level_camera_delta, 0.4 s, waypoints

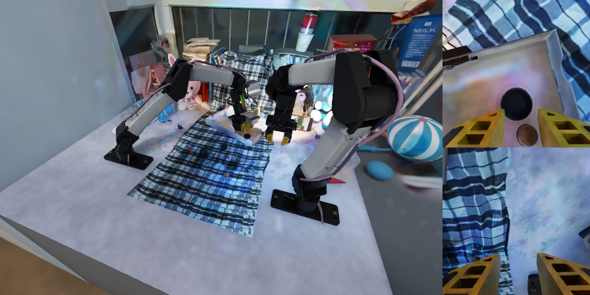R 204 434 563, 0 100 -1, 94 -1 -33, 33. L 108 503 727, 25 90 -35, -80 -1 -60, 30. Camera 532, 0 63 77, 100 1 0

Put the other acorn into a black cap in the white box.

R443500475500500500501 L477454496501500501499
